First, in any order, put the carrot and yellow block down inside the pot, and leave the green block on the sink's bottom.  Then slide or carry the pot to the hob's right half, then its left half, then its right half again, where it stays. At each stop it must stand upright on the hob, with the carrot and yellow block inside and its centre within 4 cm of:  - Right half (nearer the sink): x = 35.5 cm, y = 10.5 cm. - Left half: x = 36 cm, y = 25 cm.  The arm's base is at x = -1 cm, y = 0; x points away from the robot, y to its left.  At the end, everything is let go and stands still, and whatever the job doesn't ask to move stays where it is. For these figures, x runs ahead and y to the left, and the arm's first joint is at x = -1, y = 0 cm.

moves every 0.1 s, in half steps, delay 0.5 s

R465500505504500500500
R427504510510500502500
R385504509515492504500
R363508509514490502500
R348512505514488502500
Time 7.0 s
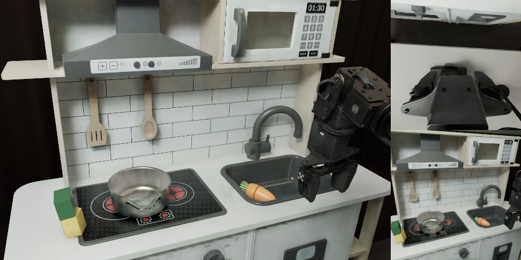C522 R544566360498599511410503456050

R344514502515488500500
R350516499514490498500
R352518500513492499500
R353520502515494500500
R356520503515496500500
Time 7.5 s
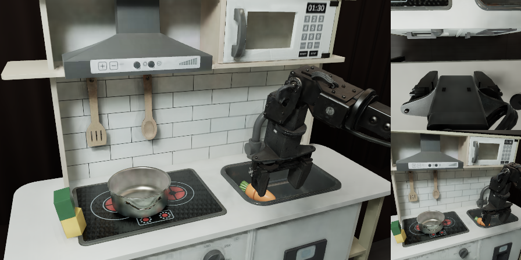C522 R524565362495598521407503464050

R357522501514498498500
R357526501515498495500
R357530501515498495500
R359534502515498495500
R376540505513498494500
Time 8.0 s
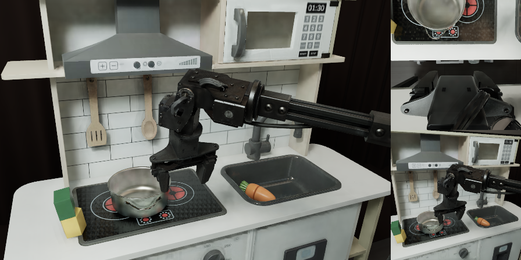C522 R489565365493593535407506464050

R391546507513498494500
R432552514508500494500
R464554521502498495500
R484532514
R494516507
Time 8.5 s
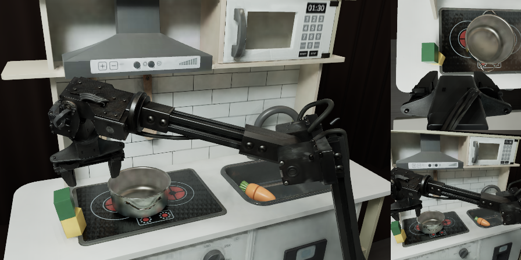C522 R456565368490587549407508465050

R495506504
R497506504
R497506504
R496508502
R497506504
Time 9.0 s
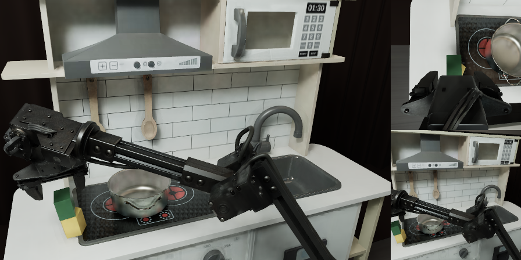C522 R444573370493585552407512467050

R498506501
R498504501
hold
hold
hold
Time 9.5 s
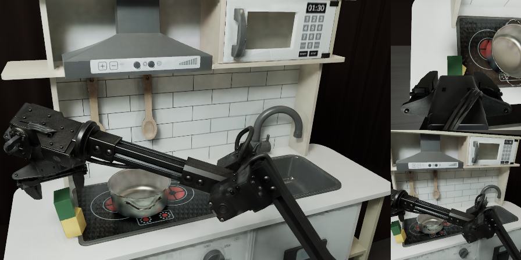C522 R444573370492585552407512466050

hold
hold
R499526507
R499552516497502499500
R503552521
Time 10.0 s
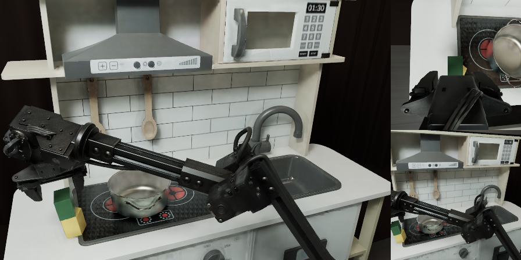C522 R443573370492585552407513466050

R501534522
R500524515
R501518511
R500510504500502500460
R501506502500502500460
R502502499500502500464
R502502499500502500476
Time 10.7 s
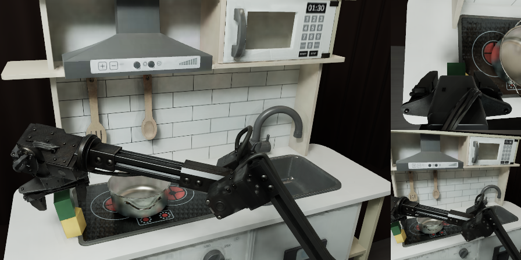C522 R442581374492584553407513465050

R502504499500502500476
R502504499500502500475
R506480499
R509456500499500503490
R510452502
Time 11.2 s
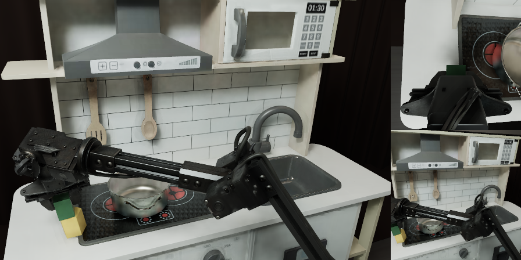C522 R442582375492584553407513465026

R512458503
R510470502
R504484500
R502490499
R504492498
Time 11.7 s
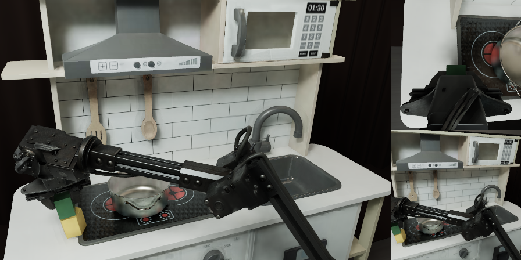C522 R443581375492584553407513466026

R504492498
R504494498
R502494499
R502494499
hold
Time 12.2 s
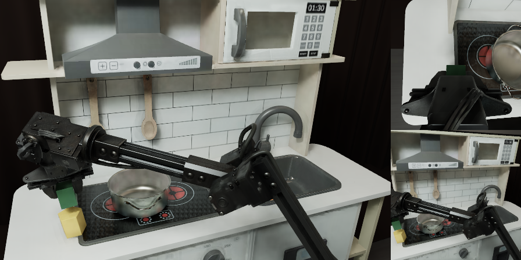C522 R444577376491584553407512466026

hold
hold
hold
hold
R530498517501500502490
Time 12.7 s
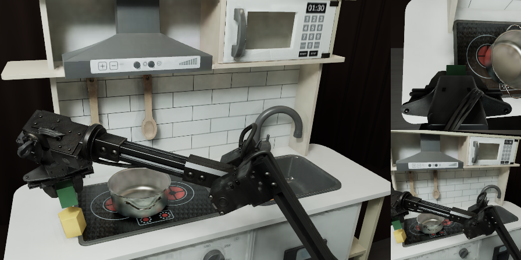C522 R444576376492584553407512466026

R558498535500500504490
R592484556499500512490
R614476568500502513490
R625476574500504513490
R624480572500504513490
R625488570501504511490
R625494570500504509490
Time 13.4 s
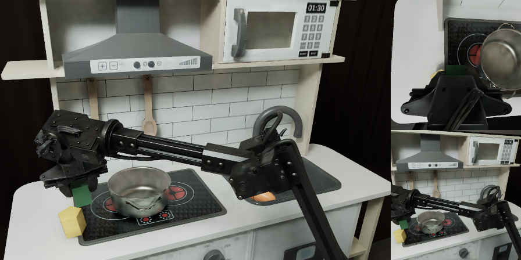C522 R452577379491585552407512464026

R625504570500506509490
R627512569500506509490
R629520568501506506490
R629524568503508505490
R629536563500508504490
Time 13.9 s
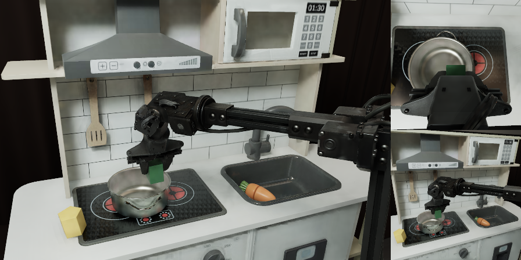C522 R481575395485585550407505463026

R631548563498508501490
R630552561498510501490
R631556558498510501490
R628562557498508501490
R628560557500508500490
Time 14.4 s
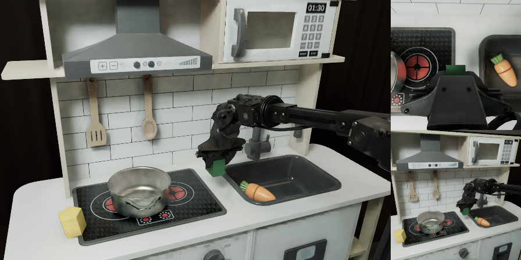C522 R511580410480585548408500462026

R604570544498510501490
R578574530498508501490
R541566512
R516554501496504500490
R502534499
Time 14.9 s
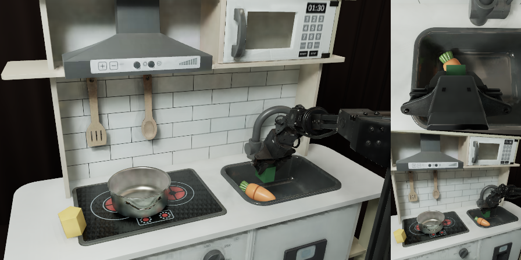C522 R540591423480585548408500462026

R500526500
R500516500500502500517
R498510501500502500517
R501506502500500500514
R500506500
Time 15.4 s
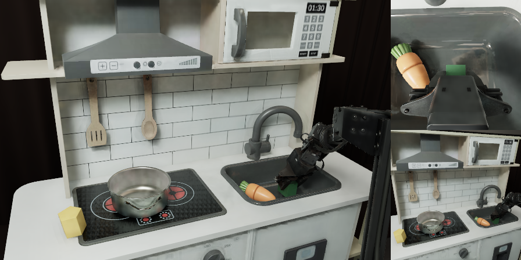C522 R553604429481585548406499465026

R501506502
R501506502
R500506500
hold
hold
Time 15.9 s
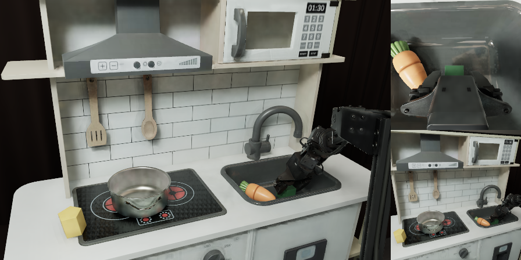C522 R553606429481585548406499465041

hold
hold
R499460503501500497500
R498418505503500496500
R474424501488482493509
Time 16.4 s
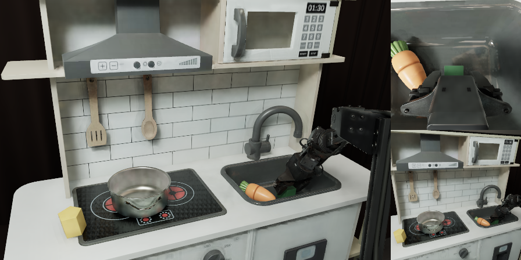C522 R553606429481585548406499465041

R450440497474466486509
R428474492460450475506
R413496490453438467500
R417514492458444467500
R427524494466452470500
R455536493479468479500
R475542494490484489500
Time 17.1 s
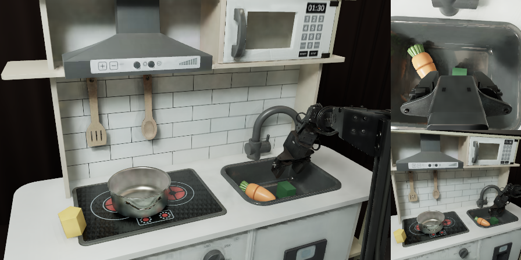C522 R549594428482592534412500453049

R493526494496494495500
R497508499
hold
hold
hold
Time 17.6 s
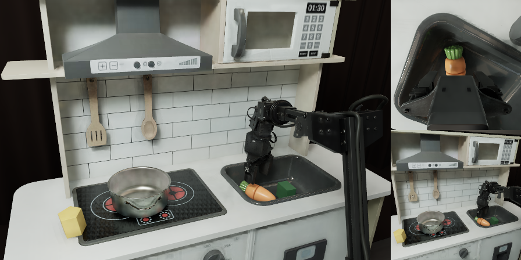C522 R533599426496600502434499425050

hold
R497520499
R497542499
R498548496
R500542496
R501526497
R501516497
R500508500499498498460
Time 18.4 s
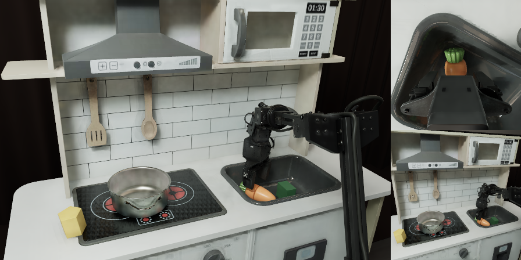C522 R533603426497600502435500424050

R500504500500500500460
R499502498500500500464
R499502498500500500466
R500500500500500500466
R500500500500500500467
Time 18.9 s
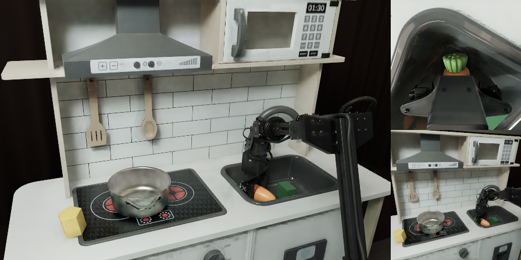C522 R533611425498600501435499424043

R489466496502500499490
R480430496503502501490
R477422493
R478424495
R487456495
R495482498
R499492498
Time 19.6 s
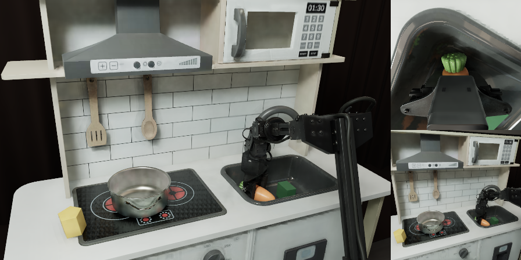C522 R532610425498600500436499423035

R499492498
R499494498
R499494498
R500494500
R500494500
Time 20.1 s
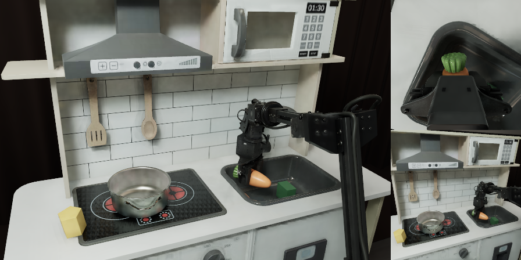C522 R529600424498600502437500423035

hold
hold
hold
hold
R484472485504508498490
R471444471505514497490
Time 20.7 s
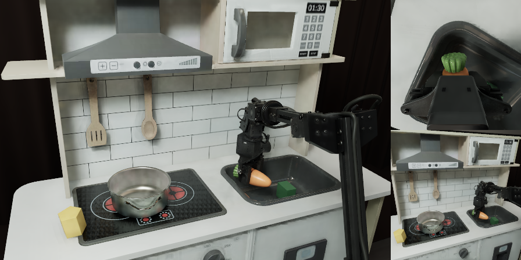C522 R529599424498600501436500423035

R440422453508516498490
R419416441510522498490
R397432435512520497490
R385452434513516494490
R377478434507516492490
R368494436505514491490
R366500444504516489490
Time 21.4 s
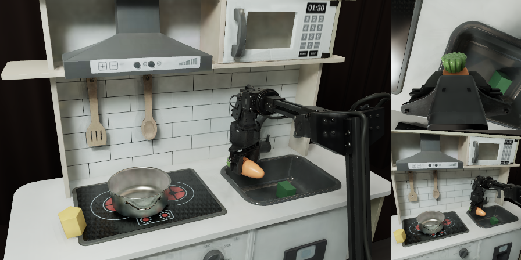C522 R522588418499600504425502434035

R364508449500516487490
R382522460496514486490
R402538471494512487490
R454568491497508493490
R494590505497502499490
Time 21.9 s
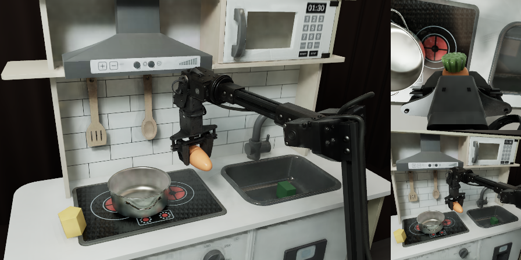C522 R494577403505599512412510453035

R512570507
R511540506
R509522509
R506520508
R504512509500502500514
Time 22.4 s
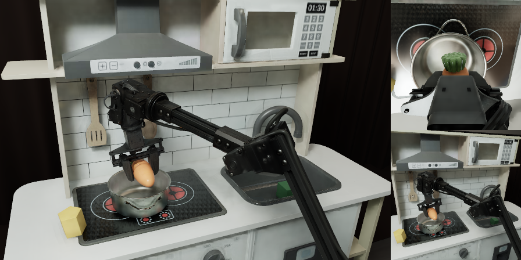C522 R473585396514599508409516463035

R503506507500502500508
R503506507500502500506
R503506507
R503506507
R505506506
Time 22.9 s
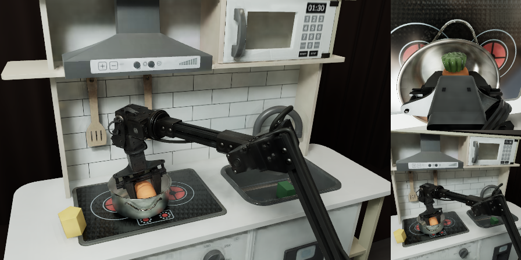C522 R474593396514599508409516462035

R504504505
hold
hold
hold
hold
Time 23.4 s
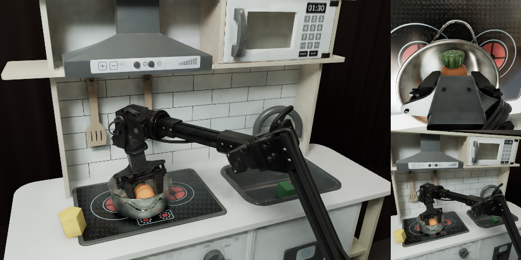C522 R474593396514599508409516463042

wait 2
R491470495501498497500
R482438491501496497500
R466426470506476504508
R453428451513456509508
R433448427514438511505
R421462416511430515500
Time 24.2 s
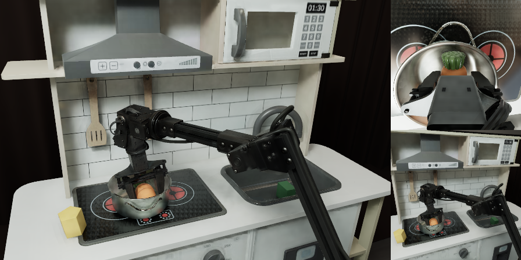C522 R474593397514599508408516463042

R416484414504428514500
R412502415499428512500
R421516426497436508500
R430528435496446506500
R454538458496466502500
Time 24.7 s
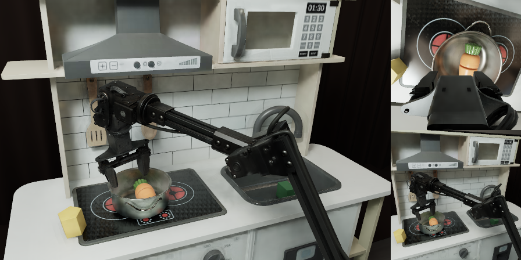C522 R465580388506599516421514440050

R478542477497484499500
R492528488498492496500
R498512490498494496500
R496500491
R498502490
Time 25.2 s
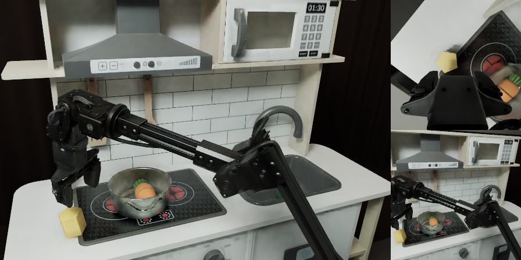C522 R447580373488598517459510409050

R498502490
R498502490
R498502492
R497502493
R498502496
hold
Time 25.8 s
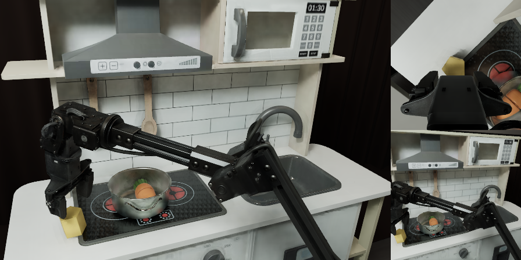C522 R445584372487598516462510408050

hold
hold
hold
hold
hold
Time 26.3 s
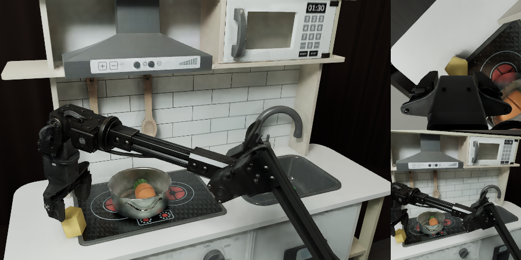C522 R445584371487598515464510407050

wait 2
R500520509501502502500
R500544518500506500500
R499546516
R500538513
R500530509
R502520508
R502510510501504502460
R502506510501504502460
R502502508500504500464
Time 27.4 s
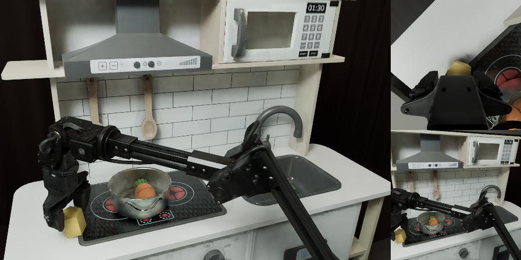C522 R444590371487598515465510407050

R502502508500502500464
R502502508500504500464
R506476513501502502490
R510448517
R512444521
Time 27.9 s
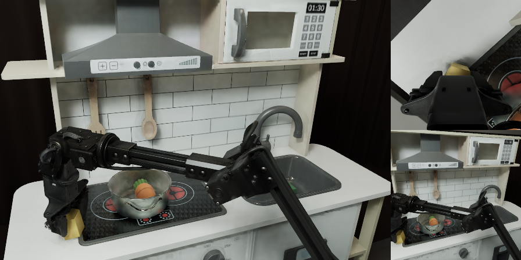C522 R443593371487598515465510407038

R511448519
R508468512
R504484505
R504494503
R504494503
R504496503
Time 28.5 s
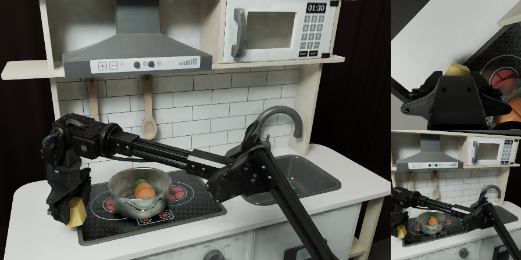C522 R445588373487598516464510407037

R503494501
R504494503
hold
hold
hold
hold
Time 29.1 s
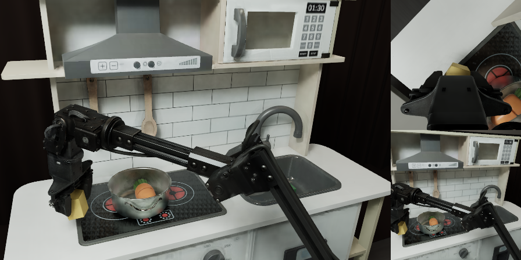C522 R445585374487598516464510407037

hold
R514482511500478504490
R528468522499458507490
R550452545499444512490
R563452559496432515490
R573478567490434511490
R577500570486442507490
R550544551488466503490
R526576532494490501490
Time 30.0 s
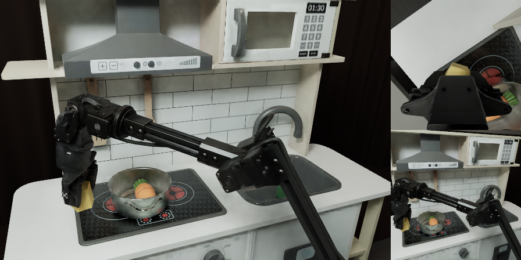C522 R449580375482598510487508401037

R507578510
R497564499496500497490
R496544500
R495530498
R496520497500498500514
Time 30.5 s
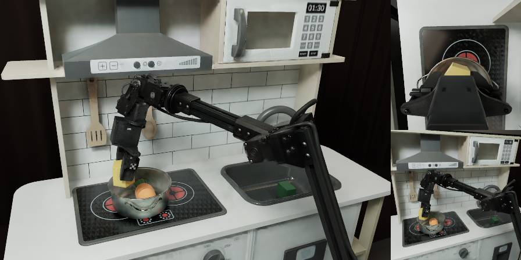C522 R465580388474596491536501407037

R496512497500498500509
R495510498500500500507
R495508498
R496508497
R496510497
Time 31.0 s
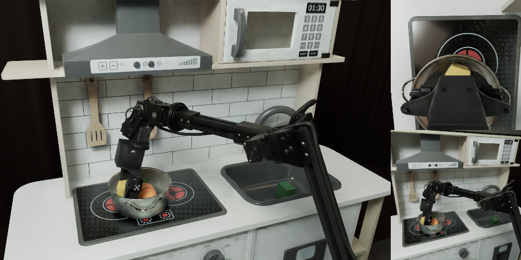C522 R466589389475596489536499407038

R497506499
R497504499
hold
hold
hold
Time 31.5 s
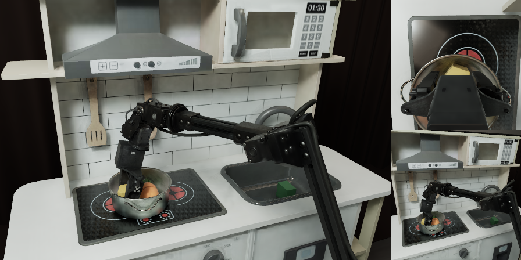C522 R465590389474596490537500407046

hold
hold
R503462501502500499500
R504424503504502500500
R515424508504528500479
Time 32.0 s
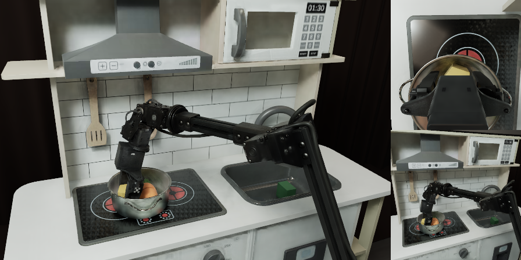C522 R465590389474596490536500407046

R527442510504554500479
R540462515505572496488
R545472516504584494500
R548478522502588495500
R548480526502588495500
R551484529502588495500
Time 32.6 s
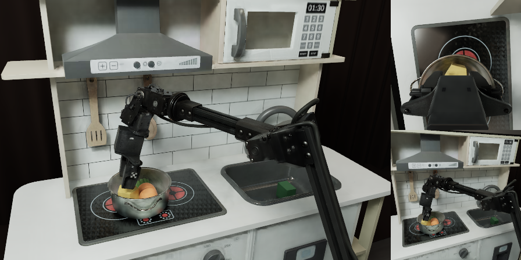C522 R465581389472596493524499403032

R550488527497588495500
R545496525498576496500
R538504524501566497500
R526514514499540498500
R516522510501516497500
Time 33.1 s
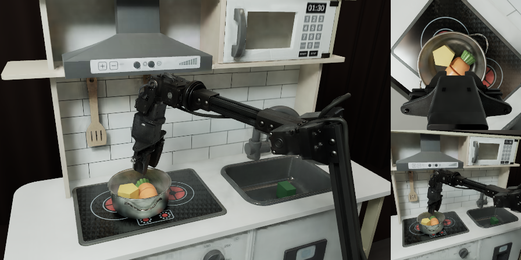C522 R474577395480597510450499414025

R511514506502508499500
R509502505
R507496506
R507494506
R507494506
